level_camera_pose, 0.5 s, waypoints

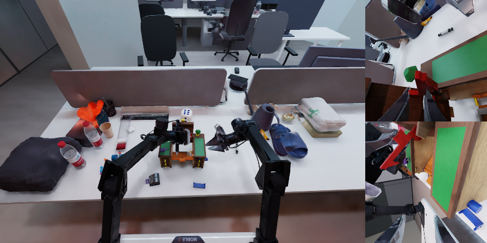R 143 671 467, -89 45 -7, 45 89 3, 34. L 44 677 547, 87 36 34, -1 70 -71, 19. Camera 865, 1 72 69, 100 -1 0
R536668367411545493545589503034 L511669387587536534499570429019

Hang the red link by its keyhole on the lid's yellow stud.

R536668367411545493545589503035 L512669387587536534499570429004
